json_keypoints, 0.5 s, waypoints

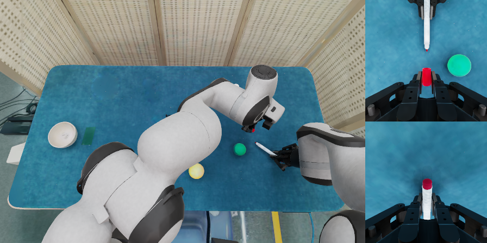R 476 -375 27, 23 37 -90, -84 54 0, 14. L 561 -244 106, -14 -21 -97, -84 53 1, 14. Camera 250 4 884, 36 5 -93, 13 -99 0
{"right": {"points": [448.9, -419.5, 135.4, 490.8, -384.2, 27.2, 462.2, -366.1, 27.4]}, "left": {"points": [577.6, -219.7, 221.8, 546.8, -235.3, 105.6, 575.6, -253.6, 105.4]}}

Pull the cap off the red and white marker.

{"right": {"points": [449.3, -418.5, 136.0, 500.5, -389.5, 27.7, 453.2, -359.4, 27.9]}, "left": {"points": [577.2, -221.3, 221.8, 552.3, -239.7, 105.4, 569.9, -250.9, 105.3]}}
